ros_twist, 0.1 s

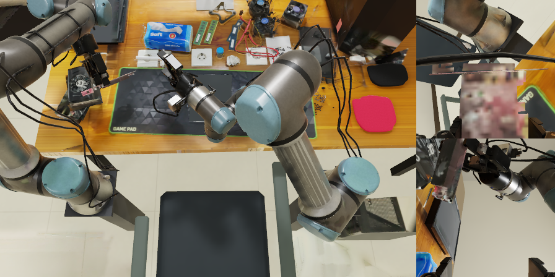R 390 163 243, 75 66 -1, 1 1 100, 88. L 340 369 176, -72 -34 -61, 37 55 -75, 76. Camera -254 5 1121, 38 1 -92, 0 -100 -1

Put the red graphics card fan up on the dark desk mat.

right_twist: {linear: {x: 0.000, y: 0.000, z: 0.000}, angular: {x: 0.00, y: 0.00, z: 0.00}}
right_gripper: {position: 0.088}
left_twist: {linear: {x: 0.086, y: -0.134, z: 0.092}, angular: {x: -0.87, y: 0.55, z: 0.11}}
left_gripper: {position: 0.036}
